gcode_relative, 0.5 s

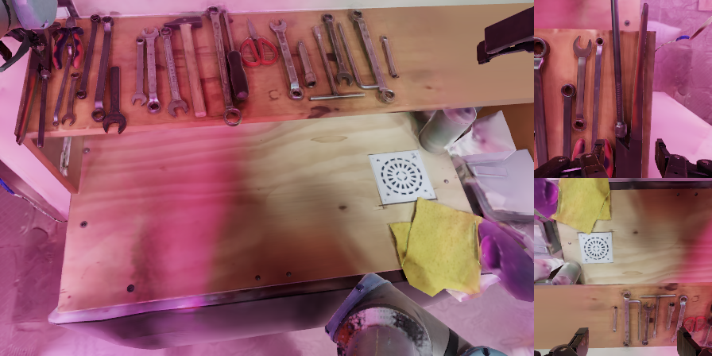R 375 -372 583, 48 1 -87, 2 100 3, 88. L 659 343 351, 17 0 -99, -1 100 0, 55. Camera 71 1 902, 45 -13 -88, -14 -99 7

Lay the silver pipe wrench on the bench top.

T2 G91 G1 X0.2 Y-0.1 Z-33.8 A0.0 B0.0 C0.1 S54.6
